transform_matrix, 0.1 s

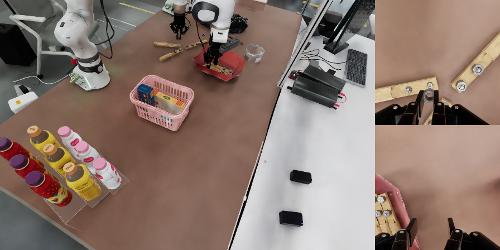R 598 -248 180, -1 0 -100, -37 -93 1, 50. L 243 49 80, 1 1 -100, 98 18 1, 19. Camera 847 -1137 852, -22 55 -80, 89 45 6
right matrix: 0.930 -0.368 -0.006 0.598 -0.369 -0.930 -0.004 -0.248 -0.004 0.006 -1.000 0.180; gripper: 0.050
left matrix: -0.181 0.983 0.007 0.243 0.983 0.181 0.011 0.049 0.009 0.009 -1.000 0.080; gripper: 0.019

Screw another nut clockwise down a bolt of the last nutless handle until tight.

left matrix: -0.193 0.981 0.003 0.242 0.981 0.193 0.002 0.048 0.002 0.003 -1.000 0.059; gripper: 0.000
